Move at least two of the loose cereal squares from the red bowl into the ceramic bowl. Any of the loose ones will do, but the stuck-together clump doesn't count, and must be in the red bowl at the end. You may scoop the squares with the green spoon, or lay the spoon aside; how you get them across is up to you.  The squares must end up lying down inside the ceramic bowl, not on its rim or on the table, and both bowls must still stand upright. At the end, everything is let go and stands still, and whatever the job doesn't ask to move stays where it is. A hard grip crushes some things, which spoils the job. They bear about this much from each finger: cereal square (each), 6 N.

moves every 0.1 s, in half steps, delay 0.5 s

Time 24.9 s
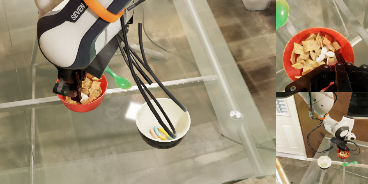C548 R463669401500600500465500406000e546533354

R493480517498472499500
R496490507498484499500
R496494503500488500500
R496496503500490500500
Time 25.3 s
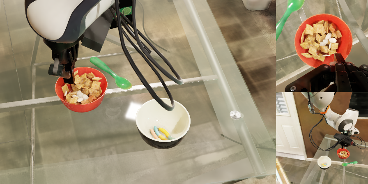C548 R461658404500600500483500402000e548530353

R498494504500492500500
R498494504500494500500
R500494504
hold
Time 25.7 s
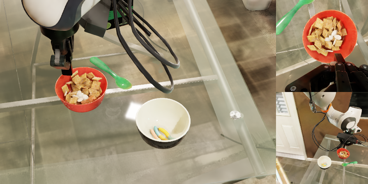C548 R460656406500600500494500400000e549531354

hold
hold
hold
hold
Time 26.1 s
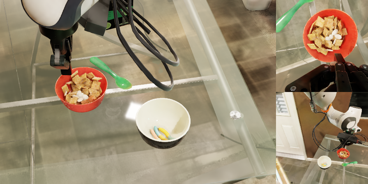C548 R459655407501600500497500400000e549531355

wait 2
R504508502503508486514
R505516503508514473510
R501522507512520461506
R494528511518524455500
R488524509515520467500
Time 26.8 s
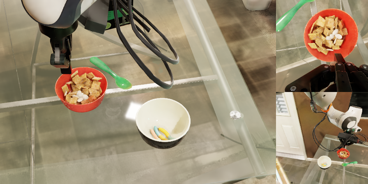C548 R459655407501600500498500400000e549531355

R486524513516520470500
R489522517518520471500
R492518519518520471500
R490518515519518469500
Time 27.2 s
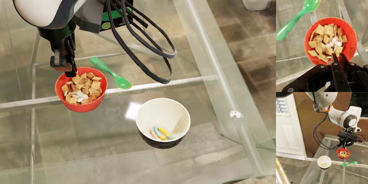C548 R462656407514599502494502400010e546534355

R488520514522518469500
R487520511521518470500
R485516510518514480500
R484510509513508489500
